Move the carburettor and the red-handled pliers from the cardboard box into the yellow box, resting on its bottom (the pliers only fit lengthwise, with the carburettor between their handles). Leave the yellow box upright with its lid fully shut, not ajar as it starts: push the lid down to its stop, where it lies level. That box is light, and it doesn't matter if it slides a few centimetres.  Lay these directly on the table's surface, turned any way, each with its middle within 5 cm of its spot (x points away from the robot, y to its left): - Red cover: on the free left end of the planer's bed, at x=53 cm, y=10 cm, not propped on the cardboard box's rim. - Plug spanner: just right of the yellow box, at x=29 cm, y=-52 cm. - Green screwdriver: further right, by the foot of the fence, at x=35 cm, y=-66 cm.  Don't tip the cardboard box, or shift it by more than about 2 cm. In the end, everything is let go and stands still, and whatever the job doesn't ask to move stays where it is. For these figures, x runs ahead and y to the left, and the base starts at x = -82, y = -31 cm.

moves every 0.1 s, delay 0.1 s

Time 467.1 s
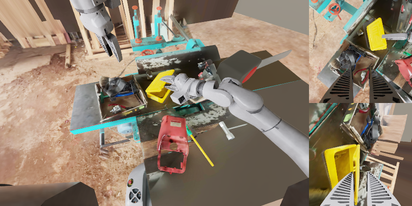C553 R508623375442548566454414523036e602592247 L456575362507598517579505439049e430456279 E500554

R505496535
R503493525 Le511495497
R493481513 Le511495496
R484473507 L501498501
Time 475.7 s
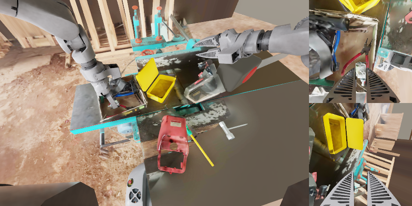C553 R546582387442548566454414522037e619573257 L444634343512599495549490414028e413485297 E500554

L518494504500495501490
L517495505500495501490
L526492507500493501490
L531490508500492501490
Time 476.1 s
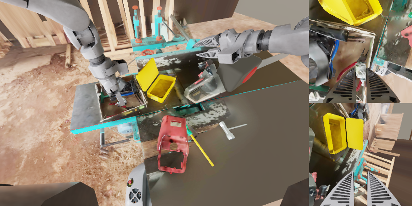C553 R546582387442548566454414522037e619573257 L455630345513599495557489418028e417485299 E500554

L530493507500492501490e515504509
L532495508500492501490e515506510
L531498505500491501490
L532500506500492501490
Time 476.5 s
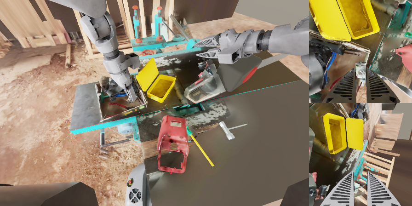C553 R546582387442548566454414522037e619573257 L469626348513599497566489426028e424485303 E500554

L534500508500492501490
L534501509500492501490
L534502510501493501490
L536502512501492501490
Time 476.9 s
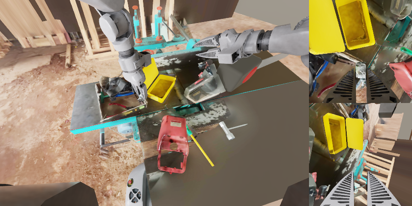C553 R546582387442548566454414522037e619573257 L482626350513599497575488435028e434486306 E500554

L537501513501492500490e525511508
L531503522502492500490e524515509
L523506527501491501490
L520506529500491501490
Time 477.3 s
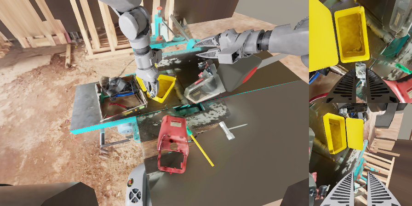C553 R546582387442548566454414522037e619573257 L495626357513599500582489444028e444490310 E500554

L515508531500492501490
L509511534500493501490
L506511530500494500490
L503520519500496500490
